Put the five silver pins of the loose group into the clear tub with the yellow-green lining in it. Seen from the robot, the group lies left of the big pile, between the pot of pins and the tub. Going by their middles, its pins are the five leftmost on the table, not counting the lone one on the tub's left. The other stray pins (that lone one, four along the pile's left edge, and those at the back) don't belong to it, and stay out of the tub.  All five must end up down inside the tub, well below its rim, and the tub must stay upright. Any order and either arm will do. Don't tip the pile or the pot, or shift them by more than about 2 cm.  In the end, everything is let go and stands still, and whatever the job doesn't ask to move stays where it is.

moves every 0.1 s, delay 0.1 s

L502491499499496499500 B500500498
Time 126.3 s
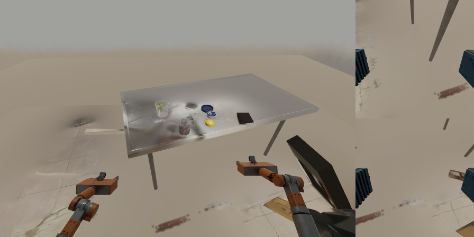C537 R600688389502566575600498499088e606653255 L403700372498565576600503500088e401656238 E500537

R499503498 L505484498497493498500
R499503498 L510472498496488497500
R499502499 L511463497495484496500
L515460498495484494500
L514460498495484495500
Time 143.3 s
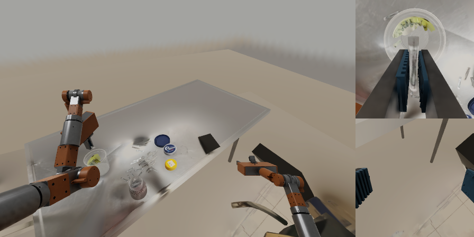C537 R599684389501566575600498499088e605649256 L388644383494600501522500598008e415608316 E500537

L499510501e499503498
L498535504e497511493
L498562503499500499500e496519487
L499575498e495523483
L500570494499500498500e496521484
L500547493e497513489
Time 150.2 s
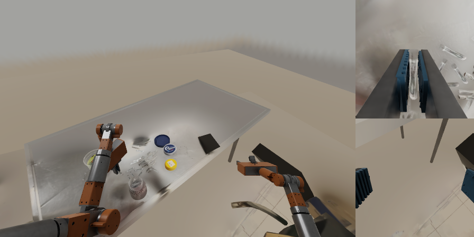C537 R599684389501566575600498499088e605649256 L419673369497600501545501589007e433627296 E500537

L464468519503508505500
L462470521504508505500
L460472520504507505500
L461472520504507505500
L466475518504507505500
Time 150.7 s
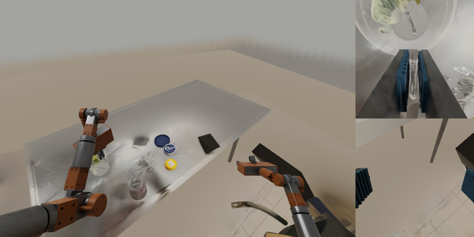C537 R599684389501566575600498499088e605649256 L399656379488599509558500582007e420621305 E500537

L470478515503508505500
L483487508502504503500
L495496502
hold
hold
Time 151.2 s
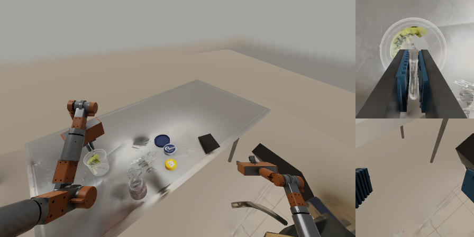C537 R599684389501566575600498499088e605649256 L388649384483598514564500577007e409619307 E500537

hold
L498516505e489505496
L494554511501501501500e465517484
L491585504e450524473
L490574491498499501500e459518476
L492533491e482507489
L497506498
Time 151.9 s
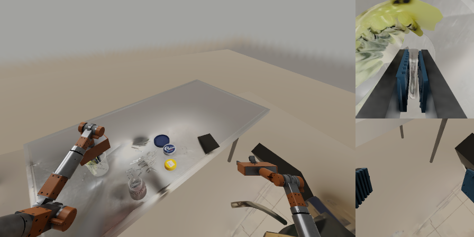C537 R599684389501566575600498500088e605649256 L386678385483598514564500577007e396626300 E500537

hold
hold
hold
L501506500
L501512500
L500509499
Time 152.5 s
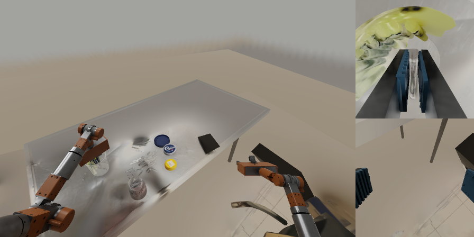C537 R599684389501566575600498499088e605649256 L385679386483597514564500577007e395626299 E500537

L500506499
L501506500
L500503500499500499511
L500501500500500499511
L500500500500500500506
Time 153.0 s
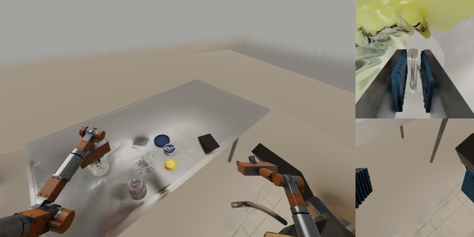C537 R599684389501566575600498499088e605649256 L386683386483598513564500577015e395626299 E500537

hold
hold
hold
L499495500
L500489500
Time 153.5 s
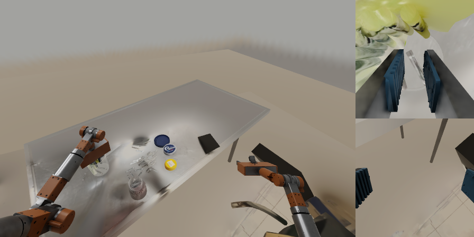C537 R599684389501566575600498499088e605649256 L386682385483598513564501577018e395626299 E500537

L500479501
L500472501
L504463499498505497500
L509456497495510494500
L518458494494511493500
